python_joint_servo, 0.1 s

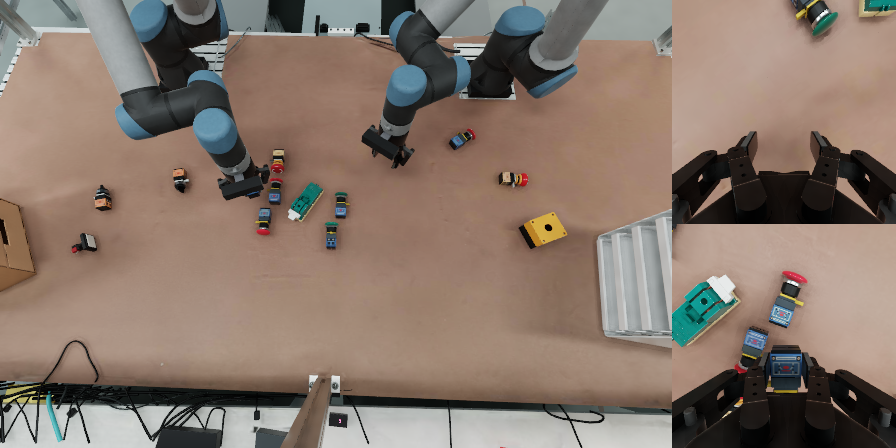R joints -160 -72 110 -128 -90 0, 466 -219 112, 0 -1 -100, 34 -94 1, 32. L joints -242 -78 119 -135 -88 -27, 358 155 100, 4 -3 -100, -58 -82 0, 56. Camera 835 35 937, -31 -2 -95, -2 100 -2
right.servo_j([-2.800, -1.255, 1.912, -2.227, -1.574, -0.008])
right.gripper.move(0.032)
left.servo_j([-4.222, -1.357, 2.084, -2.348, -1.543, -0.466])
left.gripper.move(0.056)

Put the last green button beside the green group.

right.servo_j([-2.622, -1.100, 1.676, -2.144, -1.573, 0.354])
right.gripper.move(0.000)
left.servo_j([-4.179, -1.598, 2.355, -2.355, -1.566, -0.186])
